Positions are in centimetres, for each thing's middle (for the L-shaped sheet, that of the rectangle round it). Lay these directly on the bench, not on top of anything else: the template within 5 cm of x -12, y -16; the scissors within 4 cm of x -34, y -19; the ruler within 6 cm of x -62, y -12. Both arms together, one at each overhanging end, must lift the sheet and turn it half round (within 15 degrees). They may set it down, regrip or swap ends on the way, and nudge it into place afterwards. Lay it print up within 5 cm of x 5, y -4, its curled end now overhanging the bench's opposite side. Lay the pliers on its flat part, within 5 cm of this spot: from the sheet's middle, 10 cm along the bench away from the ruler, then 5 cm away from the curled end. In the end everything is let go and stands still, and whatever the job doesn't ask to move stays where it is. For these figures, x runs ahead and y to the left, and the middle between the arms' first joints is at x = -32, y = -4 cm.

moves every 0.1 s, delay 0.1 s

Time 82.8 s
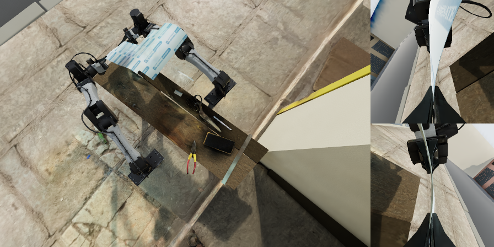C580 R404743403426507433443441557003 L389739384554517582553569451003

L501502500
L501502500
hold
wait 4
L501502500500500499538
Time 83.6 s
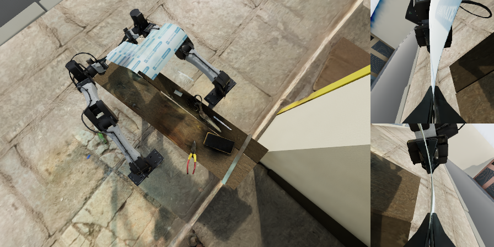C580 R404743403426507433443441557002 L389739384554517582553569451011

L501501500500500499538
R500496500 L501502500500500500519
R500494499 L501503499
R500494499 L501503499
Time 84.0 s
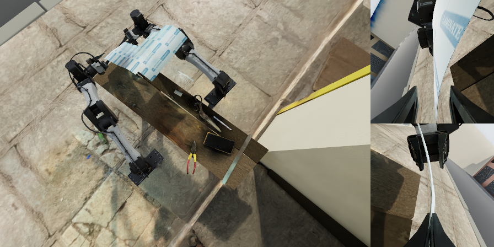C580 R404744403425507434443441558002 L389739384554516582554568451039

R500494499 L501503499
R500494499 L496500494
R500495499 L491497488
R500494499 L485494480
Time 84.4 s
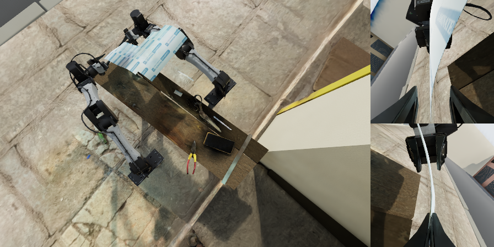C580 R404744403425507434443441558002 L390741383555517582555566449039

R500495500 L478488473
R500495500 L475483470502499503540
R500495500 L477480471502499504540
R500496500 L482468471500496508532
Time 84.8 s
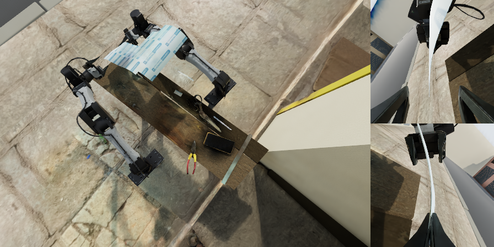C580 R404744403425507434443441558002 L383738374553518583556565450078

R500497500 L486457471499493511514
R500498500 L493444469497491516507
L497439467495488519500
L508445466492488520500
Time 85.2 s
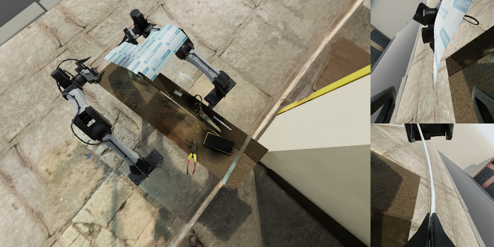C580 R404743403426507433443441557002 L384719362545529585554566448092

L515455466488489520500
L519472471486490517500
L520483477487492515500
L524491482487493513500
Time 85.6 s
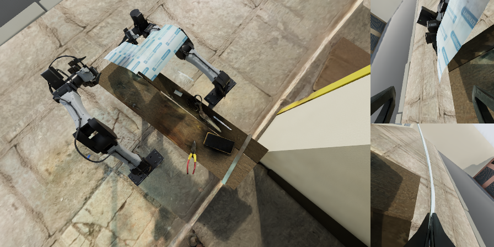C580 R404743403426507433443441557002 L391705352533543584550567446092

L515501489490495509500
L516500488490495508500
L521500485488495507500
L528496482486495508500
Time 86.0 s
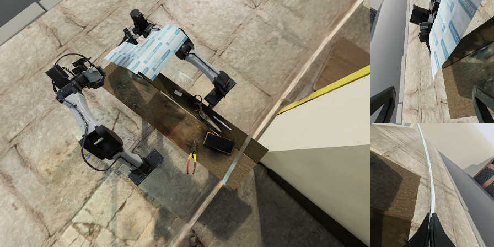C580 R404743403426507433443441557002 L401702346527556579548563439092

L520493489491496508500
L519494488491495508500
L522500485488493506500
L527500482486492506500
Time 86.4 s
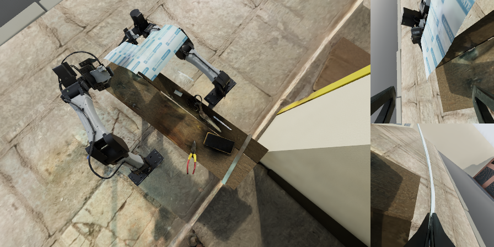C580 R404743403426507433443441557002 L409698342522563575545562435092

L519499489490493505500
L518497488491492505500
L521500486489491505500
L527499483488489506500
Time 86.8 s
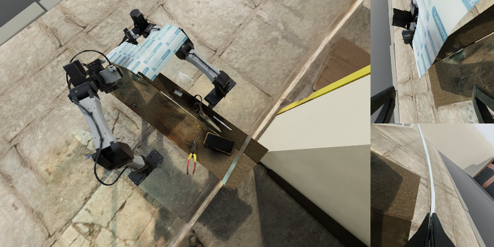C580 R404743403426507433443441557002 L419695338516570569544558431092

L518498488491491505500
L516497488492489505500
L519498487491487506500
L526494486491486507500
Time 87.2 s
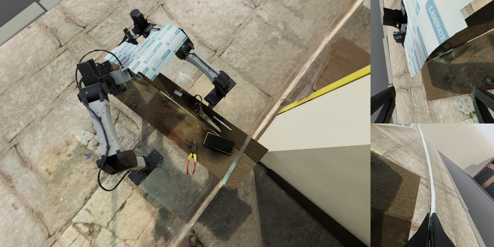C580 R404743403426507433443441557002 L429692334509577564545554429092

L516492490495488506500
L512487493497485507500
L516485493498483508500
L526480493499481509500
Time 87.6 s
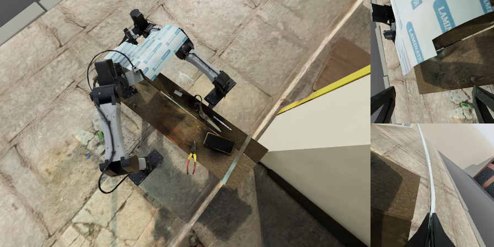C580 R404743403426507433443441557002 L440691330500581558548551429092

L513481496501484507500
L511480499504481507500
L514481499505478509500
L519482499505479509500
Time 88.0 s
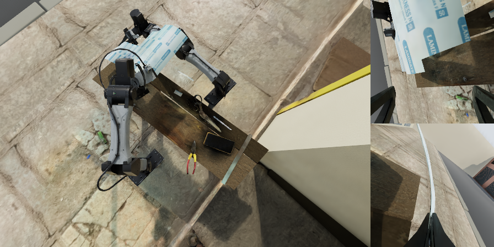C580 R404743403426507433443441557002 L451686327489581558552554434092

L521484505508477509500
L522490510509474510500
L514497512506477509500
L514503516508476511500
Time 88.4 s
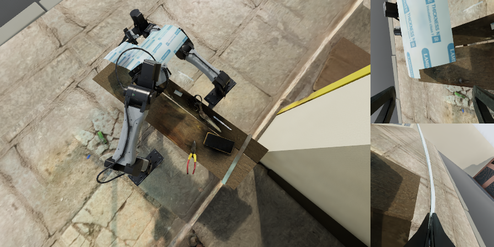C580 R404743403426507433443441557002 L463682327475576560556561445092

L513504518509477513500
L512504516509480513500
L507508517508483513500
L502507516508485513500
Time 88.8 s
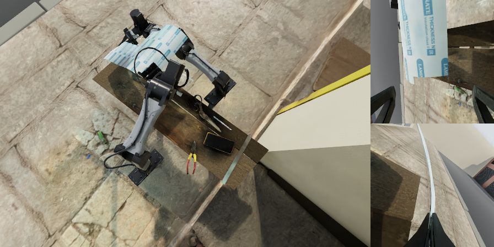C580 R404743403426507433443441557002 L469686330459570558558569457092

L502506515506487513500
L503507514505489512500
L502505513505491510500
L500504512505493509500
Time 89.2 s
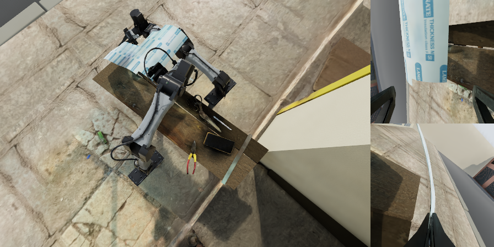C580 R404743403426507433443441557002 L471689332448565555555575464092

L500503511504494509500
L500505511503495509500
L501508511502495510500
L501508511501496509500
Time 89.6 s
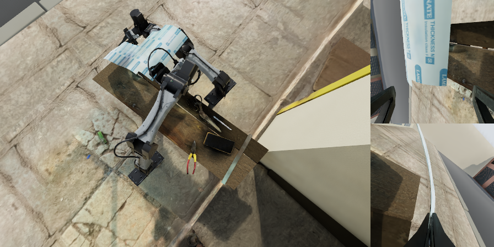C580 R404743403426507433443441557002 L471690334443562554553578467092

L501505510501497508500
L500502508502497507500
L500500507502498506500
L500500507502498505500
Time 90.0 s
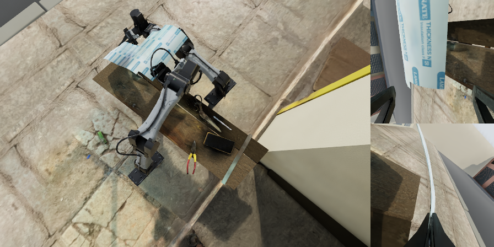C580 R404743403426507433443441557002 L471691334441561553552579467092

L500500507502498505500
L500500507502498505500
L500502506501499505500
L500502503500499503500
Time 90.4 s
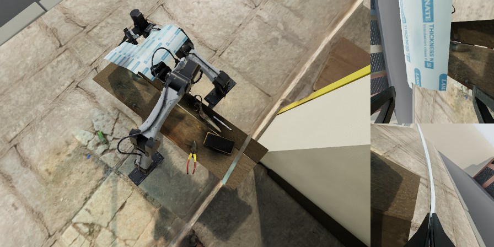C580 R404743403426507433443441557002 L471691336439558553550581468092

hold
hold
hold
hold
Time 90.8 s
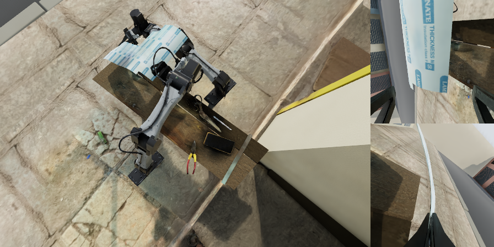C580 R404743403426507433443441557002 L471691336437557553549582469092

hold
L496504503499499501500
L491507506498497503500
L486512509497496504500
L482514511496495504500
L477514513497495503500
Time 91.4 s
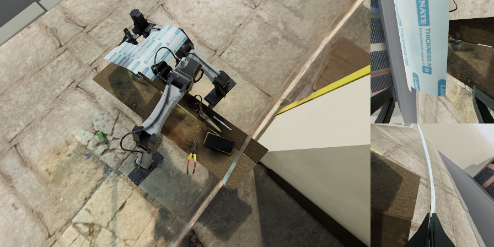C580 R404743403426507433443441557002 L469694338435557550547582468092

L476512514498497502500
L483509510
L482510505496500503500
L484509504496501503500
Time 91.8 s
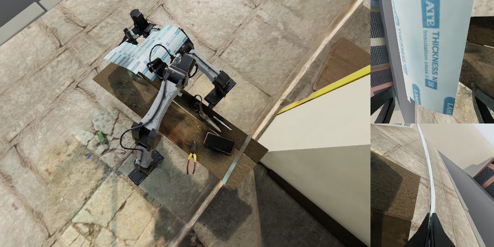C580 R404743403426507433443441557002 L465697342433556549548583471092

L482508505497500502500
L483505503497500502500
L485503501497501501500
L486502501497501501500
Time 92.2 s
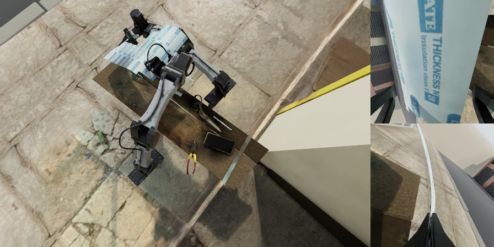C580 R404743403426507433443441557002 L462699345432555548547583471092

L486501501497501501500
L486500501
L488501500
L490501498
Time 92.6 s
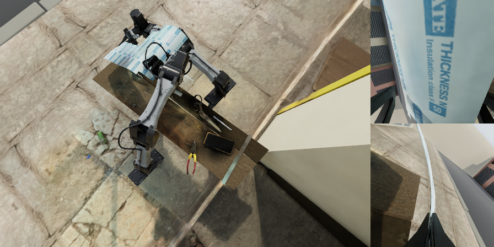C580 R404743403426507433443441557002 L459699346432555548546584470092

L492501497
L493500496498501499494
L493500496498501499494
L493500496498501499488
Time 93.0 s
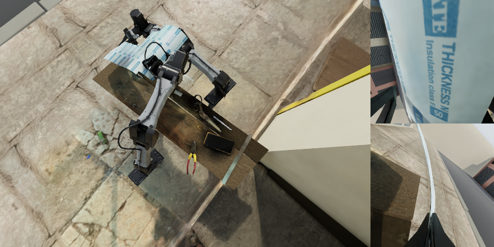C580 R404743403426507433443441557002 L459699347431555548545584469087

L493500496499500499488
L495498496499500498488
L498497497500500498488
L499498498500501499488
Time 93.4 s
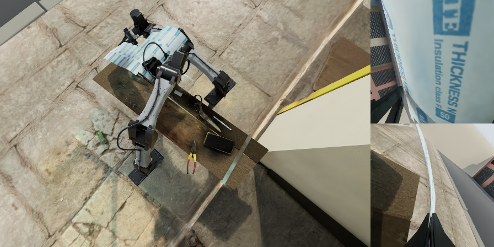C580 R403743403425507434444441558002 L457699346431555547545584469071

L501500498500501499488
L502502498498501498488
L503505499498501498489
L503506500498501498494
